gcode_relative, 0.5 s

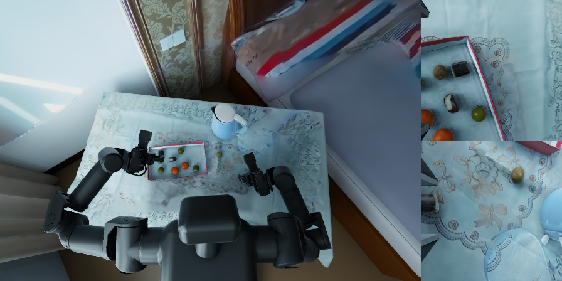R 285 -191 96, 36 15 -92, 35 -94 -1, 58. L 382 281 147, 38 -11 -92, -26 -97 1, 107. Camera 64 -15 1219, 34 0 -94, -2 -100 -1

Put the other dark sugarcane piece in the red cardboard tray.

T1 G91 G1 X-15.4 Y3.4 Z-22.5 A-2.2 B5.2 C2.1 S57.6
T2 G91 G1 X-6.4 Y18.1 Z15.8 A0.0 B0.0 C0.0 S106.3
